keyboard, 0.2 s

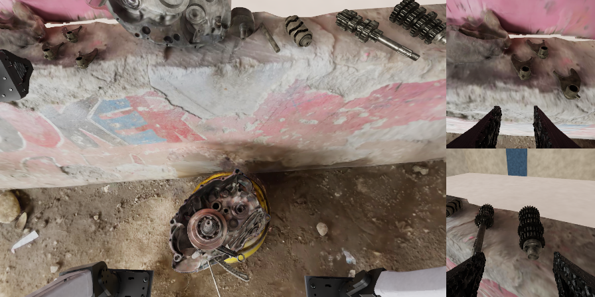R 456 294 355, -50 15 85, 86 4 50, 67. L -358 295 304, -8 53 84, 99 -1 10, 33. Camera 705, -2 90 44, 100 2 0

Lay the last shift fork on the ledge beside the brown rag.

L> r1 s1
